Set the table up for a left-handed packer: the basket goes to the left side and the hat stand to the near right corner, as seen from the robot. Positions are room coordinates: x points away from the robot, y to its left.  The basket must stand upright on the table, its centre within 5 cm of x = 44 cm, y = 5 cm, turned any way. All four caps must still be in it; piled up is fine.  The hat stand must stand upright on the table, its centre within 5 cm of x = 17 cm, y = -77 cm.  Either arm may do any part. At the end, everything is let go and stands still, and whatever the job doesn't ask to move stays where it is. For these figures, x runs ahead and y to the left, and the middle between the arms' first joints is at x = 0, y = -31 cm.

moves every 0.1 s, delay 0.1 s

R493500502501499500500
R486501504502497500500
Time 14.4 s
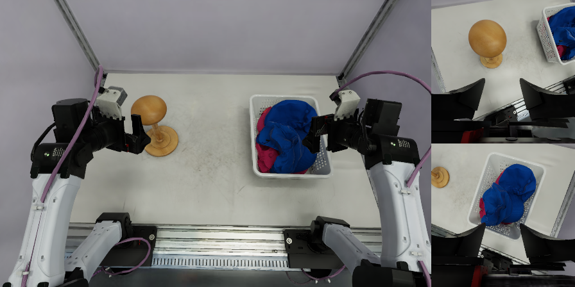C560 R577653341472566570595510529088 L446647339536558573593485466088

R475502507504496501500
R467501511506495501500
R462498516508495502500
R460495519510496503500
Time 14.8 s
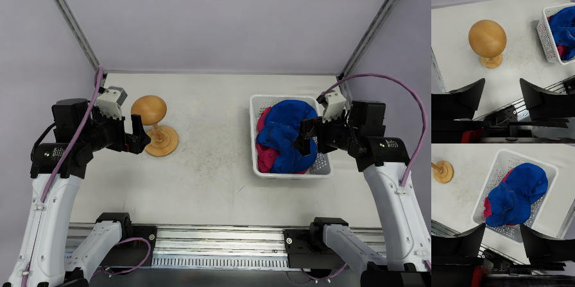C560 R568656341467567567593510536088 L446647339536558573593485466088

R460494522511497503500
R459496523511497504500
R458497524511498504500
R458497523511498505500
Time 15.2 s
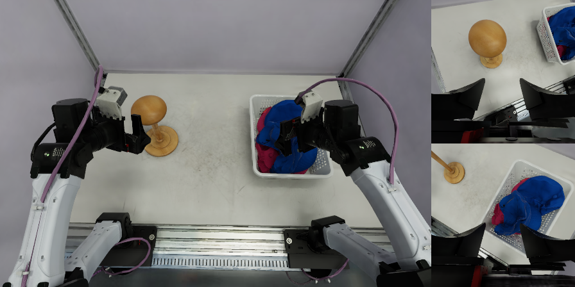C560 R555657344459562567589509546088 L446647339536558573593485466088

R456496523512498505500
R456495523512498506500
R455495522512499506500
R455496521512499507500
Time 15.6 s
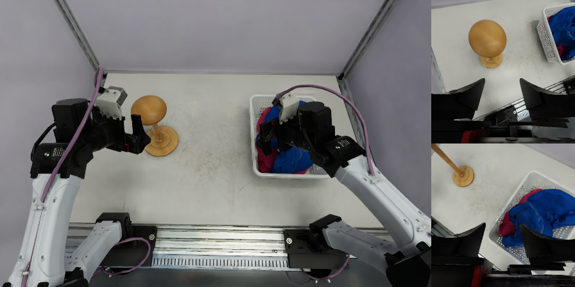C560 R541660347453558567585508553088 L446647339536558573593485466088

R455496520512499507500
R454497518512499508500
R454497518512499508500
R453497516512499509500
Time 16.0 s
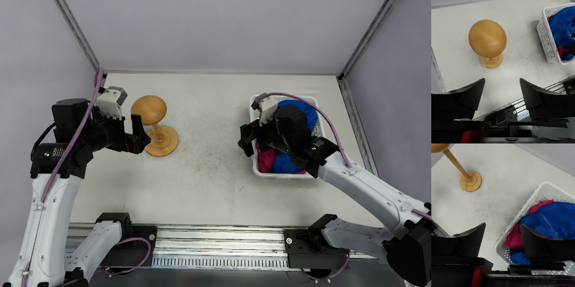C560 R527664349448553567581506558088 L446647339536558573593485466088

R453497515512499509500
R453498514512499510500
R453498512512499510500
R453499511512500511500
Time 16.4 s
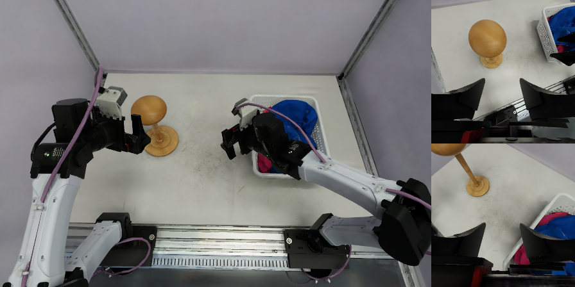C560 R513668350443547567578505563088 L446647339536558573593485466088

R453499510512500511500
R453498510512500511500
R454498509512500512500
R454498509512500512500
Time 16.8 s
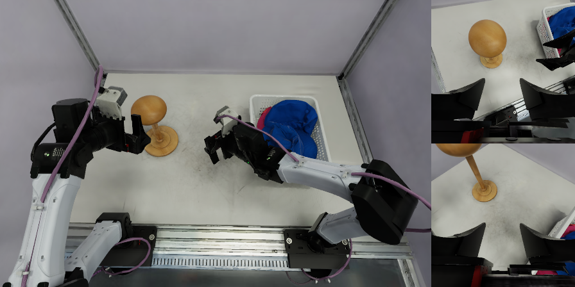C560 R499675350438541567575503566088 L446647339536558573593485466088

R453496509512500513500
R452495509513499514500
R450492511514499515500
R449486513515499516500
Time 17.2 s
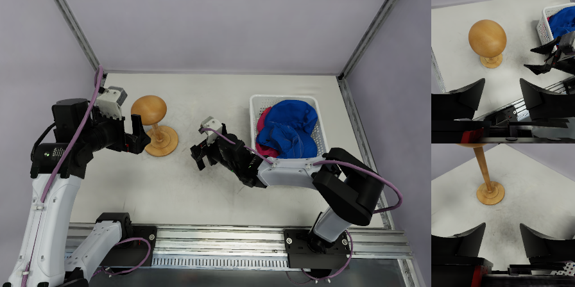C560 R488684349435536567572502569088 L446647339536558573593485466088

R448480515516499517500
R452475516516500517500
R460473515515500516500
R467474515514500514500
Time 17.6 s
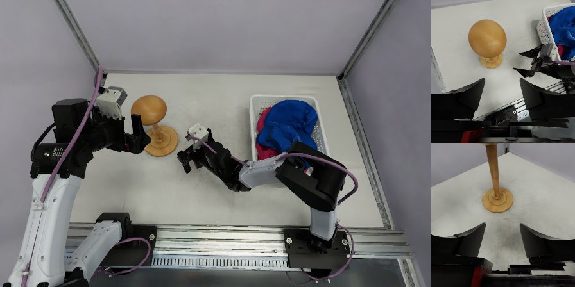C560 R475689351430527567570502572088 L446647339536558573593485466088

R473474514513500513500
R476475514512500512500
R478476512511500510500
R481477509510500509500
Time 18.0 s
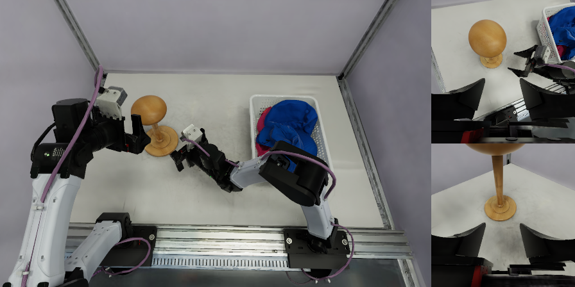C560 R468690353428518568569502572088 L446647339536558573593485466088

R483477509509500509500
R484478508509500509500
R484479509508500508500
R484480509508500508500
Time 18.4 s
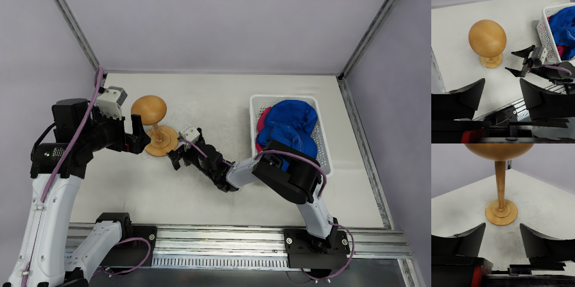C560 R465689355428513568568502573088 L446647339536558573593485466088

R487479508508500507500
R489479506507500507500
R492480505506500506500
R492480504506500506500
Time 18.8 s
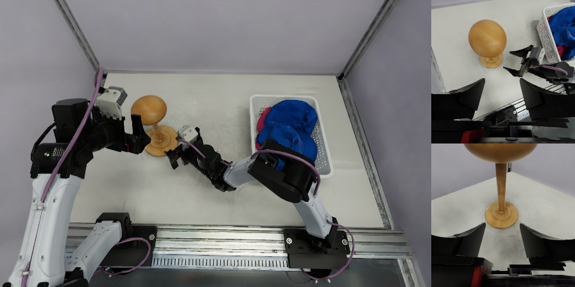C560 R464689356427510568568501573088 L446647339536558573593485466088

R492480504505500505500
R492481504505500505500
R494483503504500505500
R496489502503500503500
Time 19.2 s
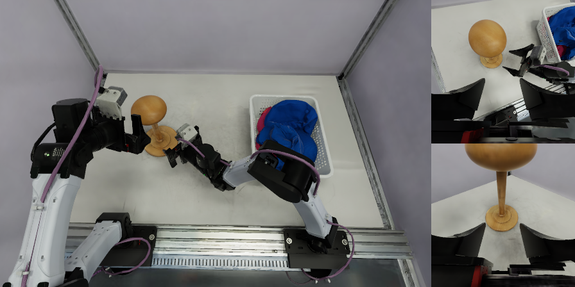C560 R462686357427506568568501573088 L446647339536558573593485466088

R499496500
hold
hold
R500502500
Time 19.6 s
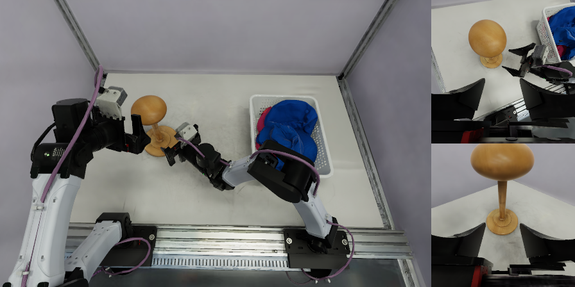C560 R461684357427503568568501573088 L446647339536558573593485466088

hold
R501502500
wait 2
R496501504
R491501508
R484501514
R481504518
R477507521
R477509522498500497500
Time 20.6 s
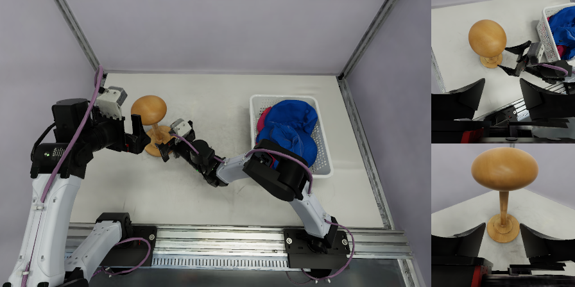C560 R455682361427500568568502573088 L446647339536558573593485466088

R482510520498500496500
R486511519497500496486
R490511518497500496486
R492510518498500496489
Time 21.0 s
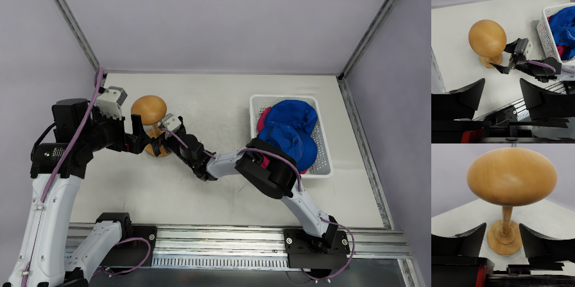C560 R447682365427500568568502573079 L446647339536558573593485466088

R497510515498500497500
R499510514498500496491
R499509512498500497491
R498507513498499497493
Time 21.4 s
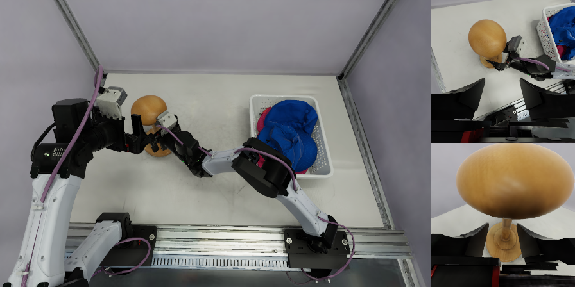C560 R445683368427501569569501573068 L446647339536558573593485466088

R498507512498499497500
R499507512498499497495
R499508513498500497500
R500508511498500497500
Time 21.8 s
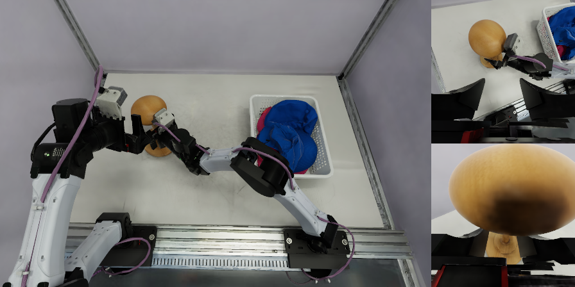C560 R442682370427501568568501573062 L446647339536558573593485466088

R502508509498500497500
R505508507498500498500
R505507507
R505506507
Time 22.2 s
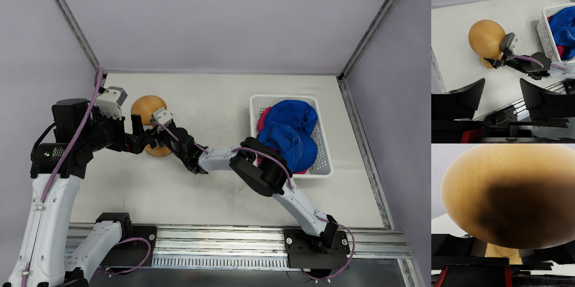C560 R441683371427502568568501573061 L446647339536558573593485466088

R505506507
R505506506
R503504504
R501503501
R499502498
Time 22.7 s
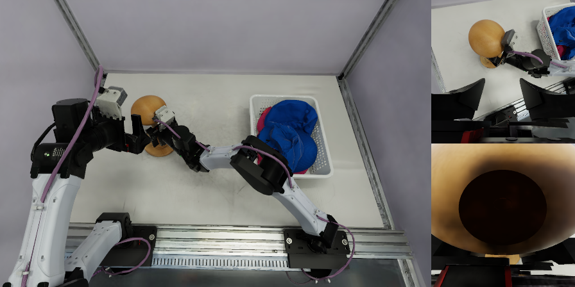C560 R443684373428503569569501572061 L446647339536558573593485466088

R498501497
R499500498
R499500498
R499500498
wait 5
R499500499500499500460
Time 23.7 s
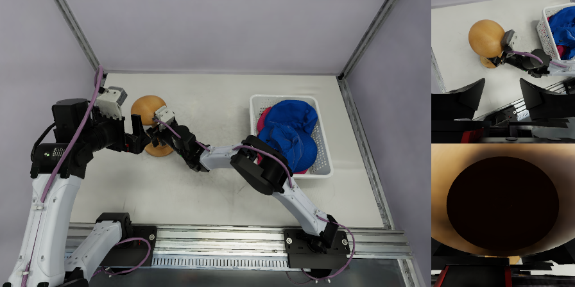C560 R443685373427503568569501573060 L446647339536558573593485466088

R499500499500499500460
R500500499500500500460
R500500499500500500478
R500500499500500500479
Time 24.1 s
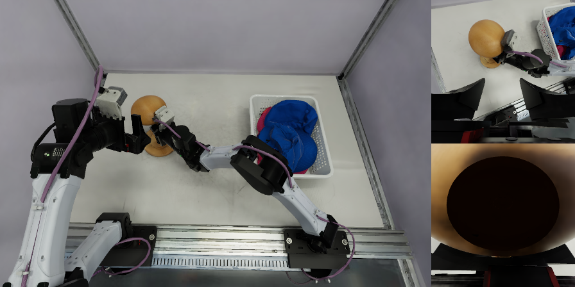C560 R443685373427503568568501573022 L446647339536558573593485466088

R500500500500500500479
hold
R501494500
R502488500
R508477501500501500490
R513466502500502500490
R524458503500505500490
R535449506500507500490
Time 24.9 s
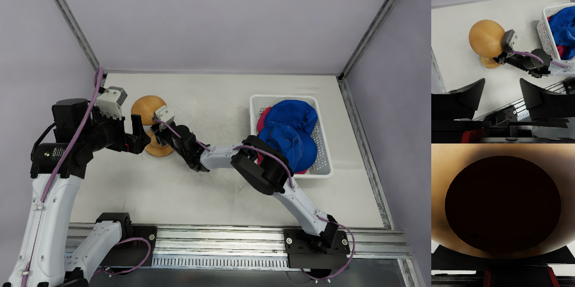C560 R444684373427505568568501573022 L446647339536558573593485466088

R542442509502509502490
R547436514503512504490
R537438516505511507490
R539432517507512509490
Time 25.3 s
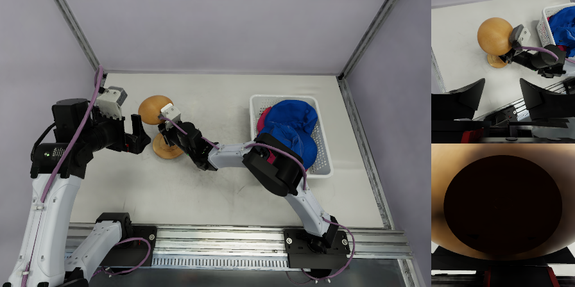C560 R453683371431515570571499570022 L446647339536558573593485466088

R527433514509510511490
R532426512509510512490
R524426513510509512490
R518427512511507513490
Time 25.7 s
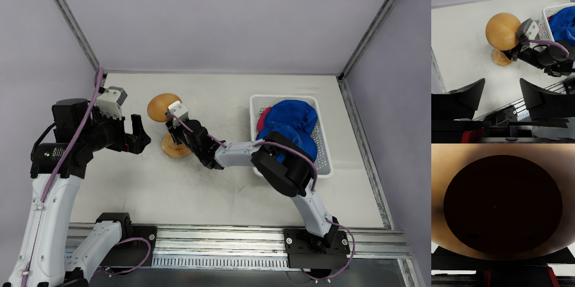C560 R461683372436520574575497566022 L446647339536558573593485466088

R512427513511506514490
R522424512512508514490
R521424511512508514490
R519424511512507515490
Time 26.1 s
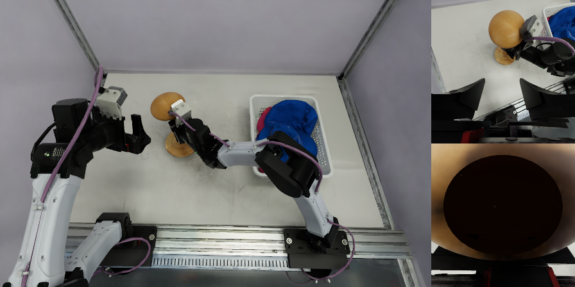C560 R464682373438521576577496564022 L446647339536558573593485466088

R512422513513506516490
R508426512512505516490
R507429511512505515490
R507429510512505515490
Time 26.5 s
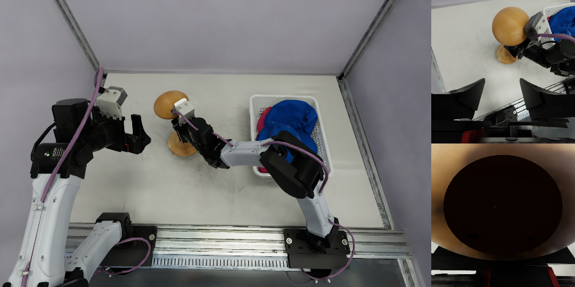C560 R466680373440521577578496562022 L446647339536558573593485466088

R520425510512508515490
R531426509511510513490
R540433506509512511490
R543445504507513509490
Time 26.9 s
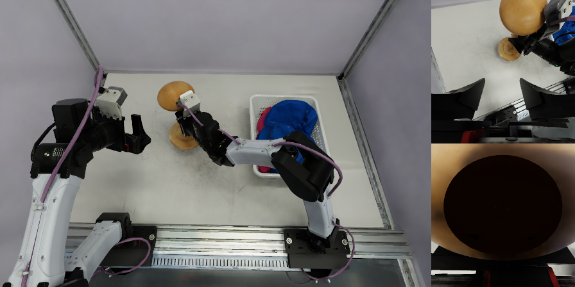C560 R472668375444513582582498557022 L446647339536558573593485466088

R542457502505513506490
R542466499504513504490
R542471497502513503490
R543473496502513502490
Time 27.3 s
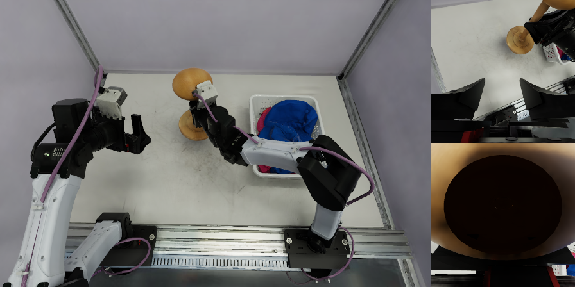C560 R485655376455506589589499545022 L446647339536558573593485466088

R544474496501513501490
R545475496501514501490
R545477495500514501490
R546481494500514501490
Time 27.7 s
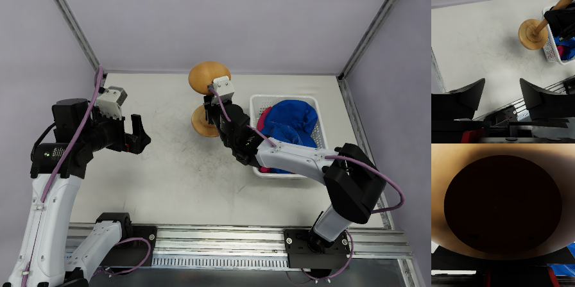C560 R498647374467505594594499533022 L446647339536558573593485466088

R546485493499515500490
R546488493499515500490
R546490494499515500490
R546493493498515499490
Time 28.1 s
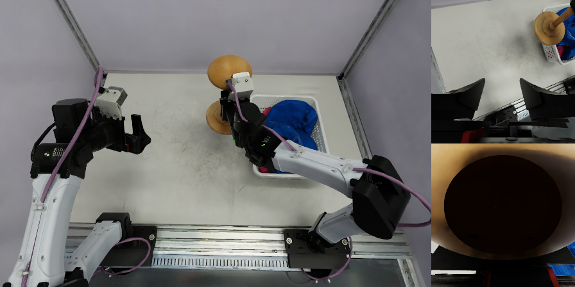C560 R512639372481503598598500519022 L446647339536558573593485466088

R546494493498515499490
R546496493498515499490
R546499492498514499490
R546501493497514499490
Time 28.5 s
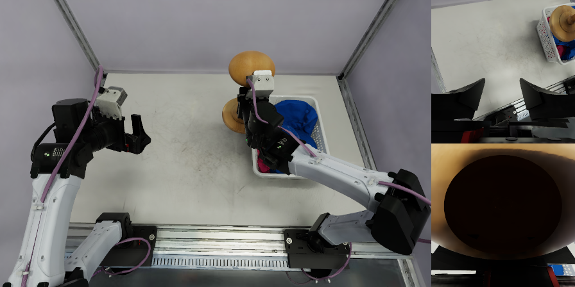C560 R526634370495502600600501504022 L446647339536558573593485466088

R546503492497514498490
R545504492496514498490
R544506492496514498490
R544508492496514498490 L508501504499499500492
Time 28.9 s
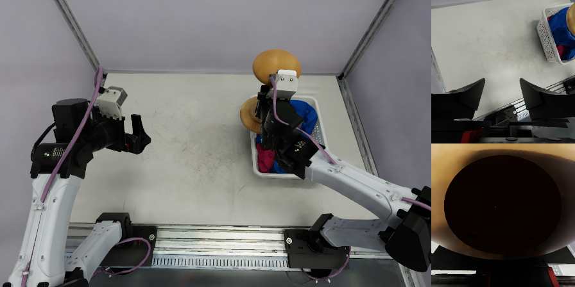C560 R541630367510502599599502490022 L446647339536558573593485466088

R544510491496515498490 L516502509499498500492
R544511491495514497490 L522502513498497500494
R544511491495514497490 L528502519499495499493
R544511491495514497490 L530500524500492499493
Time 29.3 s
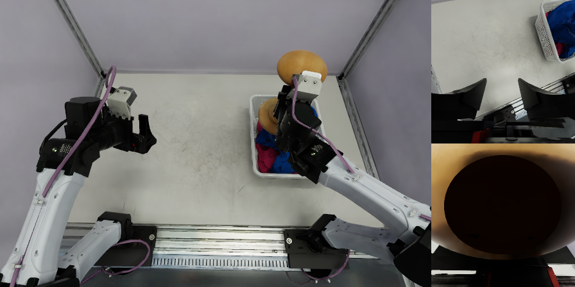C560 R556628364525501597597503475022 L451649340538561570592484464079

R543513490495514498490 L533497527501491498495
R541515490494514497490 L535496529501489498494
R541516490494514497490 L536491529503488497494
R540516490494514497490 L538487530505488497500
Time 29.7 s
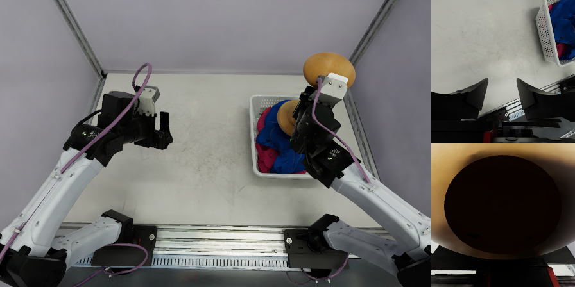C560 R572627360540501591591504460022 L463655344535568564593483467070

R541517489493514497490 L540487529505489496494
R540518488493515498490 L540488529505489496494
R540518489493514498490 L540490527504489495500
R539521488493515498490 L542491526504489495494
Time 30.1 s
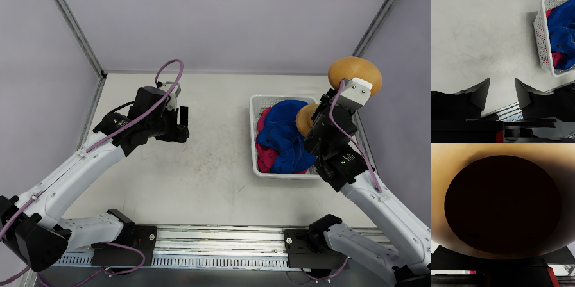C560 R586627355555501584583505445022 L476658350531570564595483472063

R539523488492515498490 L543491524504489495495
R538524487492515498490 L544492523504490495500
R537526487492515498490 L544493522504490495494
R537528486493515499490 L544495521504490495494
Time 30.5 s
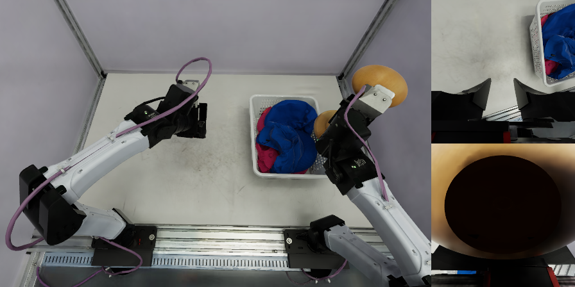C560 R600629349569502573573505431022 L489661354528572564596483478057

R536528485493515499490 L544495521503490495500
R534531485493515500490 L545497520503491495495
R532532484494515500490 L545498519503491495495
R530533484494515500490 L544499517503491496500
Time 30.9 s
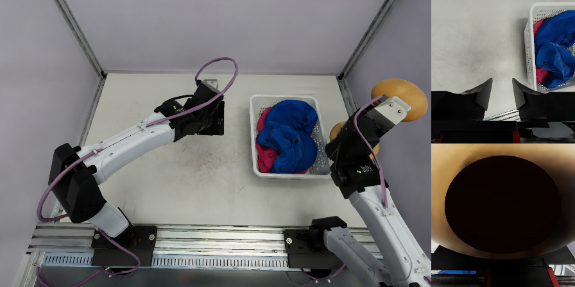C560 R613634342581503559559503419022 L503665358525573564597482483049

R528537483495516500490 L544501515502491496500
R526537483497517501490 L544502514502491496500
R524537482498517501490 L542504513501491497500
R519539481498517501490 L538506511500492498500
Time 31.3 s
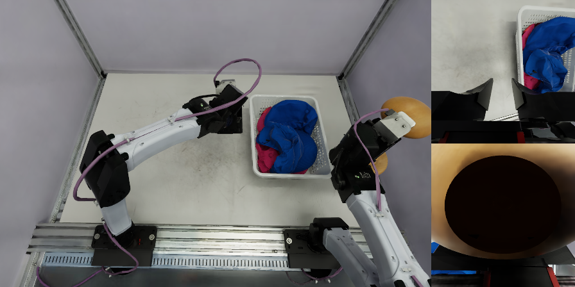C560 R622644335589505544545500410022 L517669361524573564597479488048

R515539481499517501490 L534506509500492499500
R511537482499515500490 L528505507500493499500
R509531485499513500490 L520502505501493500500
R506527488498512500490 L514499504502494500500
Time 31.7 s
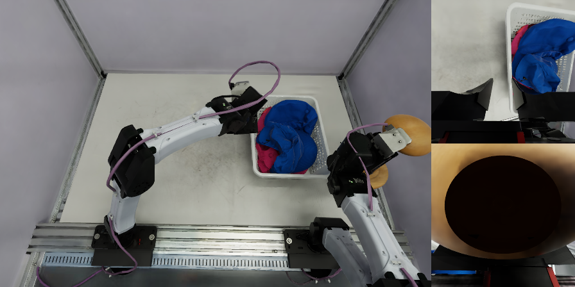C560 R627653328595505531531501405022 L529674364522574563597477492048

R503524490498510500490 L509497504502495500500
R502523492497509501490 L507496504502495500500
R500523493496507501490 L506495504502496500500
R500521495495506501490 L505495503502496500500
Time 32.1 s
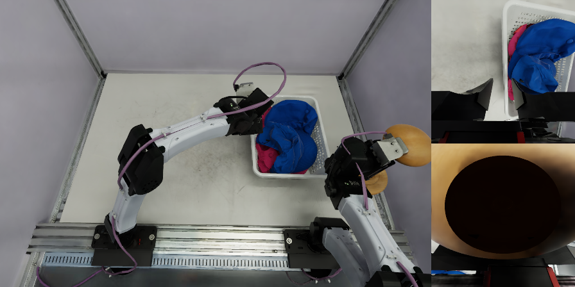C560 R628657325597504522522504402022 L532675364521575563597477495048

R499522495493505500490 L503495502502497501500
R498524495492504500490 L502494502503497501500
R497524495491504500490 L501493502503498501500
R497522496492504500490 L500493502503498500500
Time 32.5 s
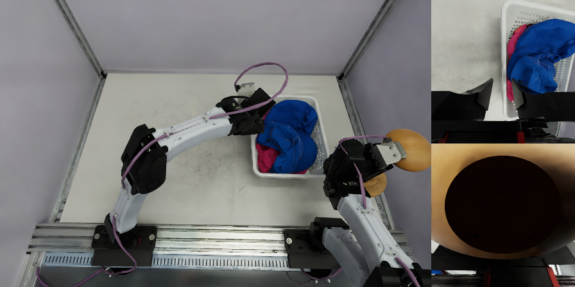C560 R629660323598504517517506402022 L533676364520575563597477496048

R497518498492503500490 L500492502503498500500
R498517498491501500490 L500493502503498500500
R498516498491501500490 L501493502503498500500
R498516498490501500490 L501493501
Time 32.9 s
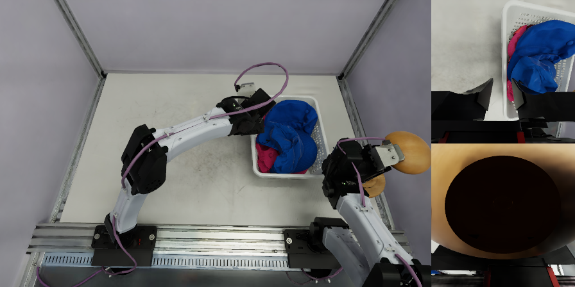C560 R629661322599504515515507401022 L533676364519574564597478497048

R498514499491500500490 L501494501
R498514499491500500490 L499497501
R498513499491500500490
R498510498492500500490
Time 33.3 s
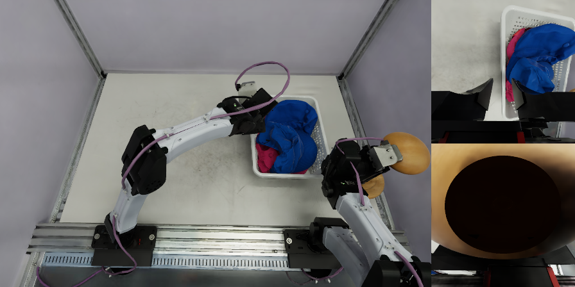C560 R628663322599505515515505401022 L533674365519573566597477497048

R499505498495501500490
R500502498
hold
R501498500
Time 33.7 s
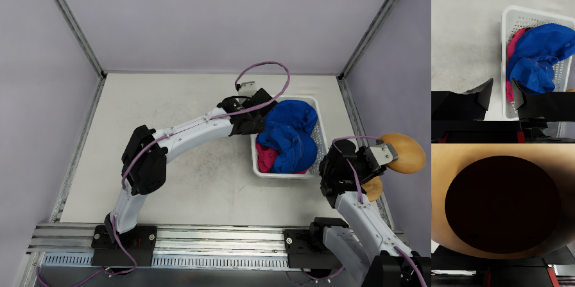C560 R628666322599506515515499401022 L533674365519573566597478497048

R500497500
R500497500
R500497500
R500497501
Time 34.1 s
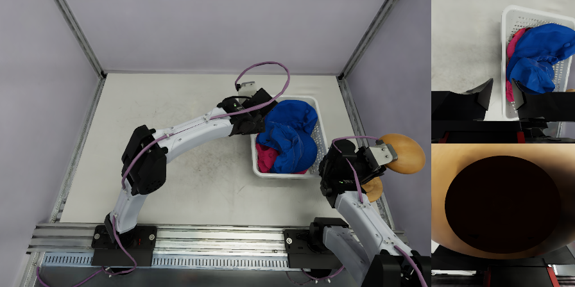C560 R628666321599506514514498401022 L533674365519573566597478497048

R500497501
R500497501
R500497501
R500497501
R500497501
R500497501
R500497501
R500497501
R500498501
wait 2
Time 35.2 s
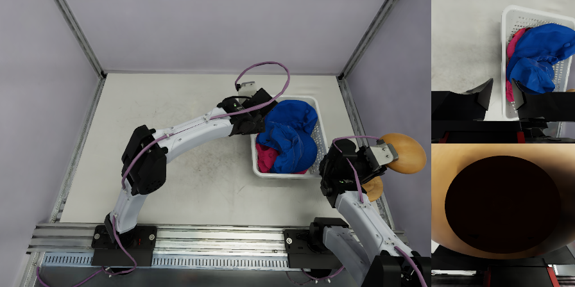C560 R628665322599506514514499401022 L533674365519573566597478497048

hold
L503503503
L505507507
L509516512
L512524515
L512528515
L509530514
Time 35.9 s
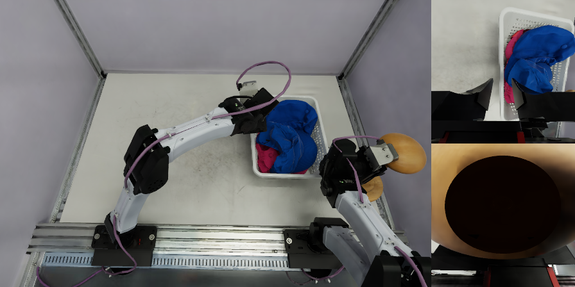C560 R628665322599506514514499401022 L535676366519573566597477497048

L508525514
L508518514
L506515512
L505516510
